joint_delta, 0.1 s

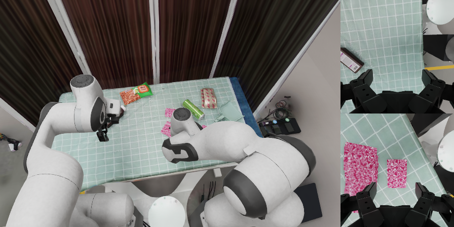R joints 17 -10 14 -161 3 152 97, 326 -65 106, 2 -1 -100, -91 41 -2, 68. L joints 1 -41 0 -153 1 112 44, 325 258 301, -1 1 -100, -100 -2 1, 85. Camera -105 10 1126, 53 -3 -85, -4 -100 2

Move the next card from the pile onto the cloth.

done
